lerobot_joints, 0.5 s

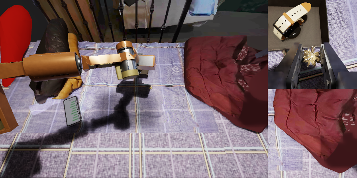R joints 158 -68 -64 -115 15 127 -4, 428 -460 327, 28 0 -96, 2 -100 1, 84. L joints -1 92 -19 -56 -18 60 -73, 530 -39 125, 43 -24 -87, -19 -97 17, 14. Camera 170 2 586, 45 0 -89, 0 -100 0
{"right_j1.pos": 157.9, "right_j2.pos": -68.2, "right_j3.pos": -63.8, "right_j4.pos": -115.2, "right_j5.pos": 15.3, "right_j6.pos": 126.6, "right_j7.pos": -4.1, "right_grip.pos": 100, "left_j1.pos": -1.5, "left_j2.pos": 92.0, "left_j3.pos": -19.0, "left_j4.pos": -56.3, "left_j5.pos": -18.0, "left_j6.pos": 59.8, "left_j7.pos": -72.5, "left_grip.pos": 16}

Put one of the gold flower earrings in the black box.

{"right_j1.pos": 158.0, "right_j2.pos": -68.0, "right_j3.pos": -63.6, "right_j4.pos": -115.0, "right_j5.pos": 15.5, "right_j6.pos": 126.7, "right_j7.pos": -4.3, "right_grip.pos": 100, "left_j1.pos": -2.6, "left_j2.pos": 88.7, "left_j3.pos": -21.4, "left_j4.pos": -60.2, "left_j5.pos": -19.2, "left_j6.pos": 63.0, "left_j7.pos": -72.1, "left_grip.pos": 15}
